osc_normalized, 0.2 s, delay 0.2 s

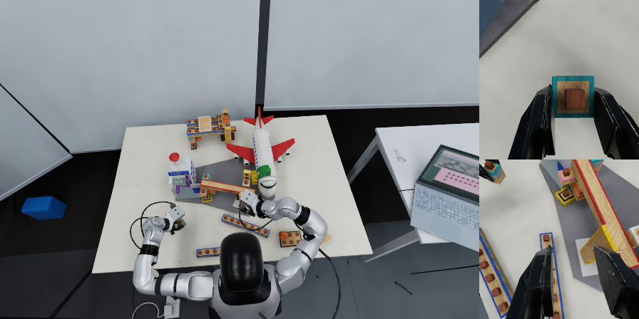R 288 -19 196, 43 62 -66, 83 -56 3, 36. L 276 255 81, 29 -42 -86, -83 -56 -1, 31. Camera -83 6 1153, 52 -3 -85, -9 -100 -2

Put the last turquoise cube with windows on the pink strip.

[0.000, 0.000, 0.000, 0.000, 0.000, 0.000, 0.09, 0.117, -0.092, 0.059, -0.011, -0.007, 0.140, 0.55]
